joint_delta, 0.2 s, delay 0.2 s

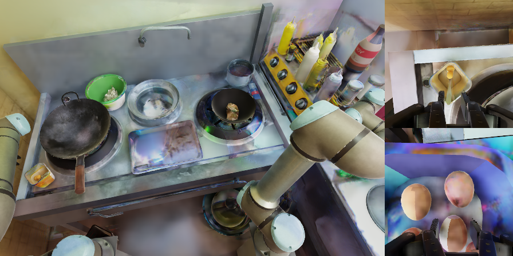R joints 31 -71 102 -122 -91 32, 407 -793 107, 0 0 -100, 100 0 0, 48. L joints 114 -90 106 -106 -90 113, 380 686 222, 0 0 -100, 100 3 0, 26. Camera -121 -46 1085, 56 -3 -83, -9 -100 -2

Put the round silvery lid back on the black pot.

R500484483534500500499 L500500500500500500499
